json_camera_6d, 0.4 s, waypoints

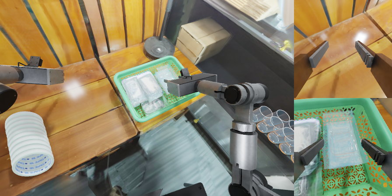R 120 -86 625, -33 -25 91, 93 -25 27, 70. L -355 -92 523, -10 -19 98, 99 6 11, 50. Camera 559, 12 -48 -87
{"right": {"position": [0.120, -0.086, 0.625], "rotation": [-0.159, -0.935, -0.317, 0.931, -0.249, 0.266], "gripper": 0.070}, "left": {"position": [-0.355, -0.092, 0.523], "rotation": [0.078, -0.981, -0.179, 0.992, 0.058, 0.115], "gripper": 0.050}}

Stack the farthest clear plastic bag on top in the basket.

{"right": {"position": [0.119, -0.080, 0.639], "rotation": [-0.158, -0.934, -0.320, 0.932, -0.248, 0.265], "gripper": 0.055}, "left": {"position": [-0.356, -0.092, 0.523], "rotation": [0.079, -0.981, -0.177, 0.992, 0.059, 0.115], "gripper": 0.050}}
